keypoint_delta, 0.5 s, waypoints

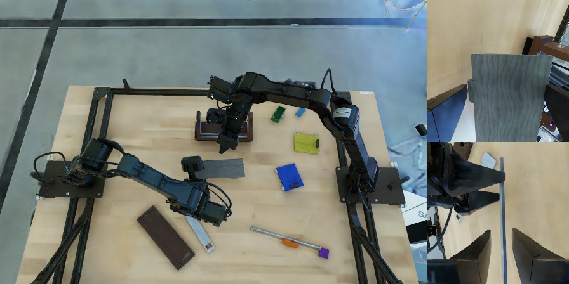R 29 878 382, -33 78 -52, 18 60 78, 19. L -40 952 329, 18 62 76, -17 -74 65, 71. Camera 1023, 0 91 42, 100 0 0

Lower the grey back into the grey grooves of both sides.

R500503503498496496499502502 L500500500502510492498490508
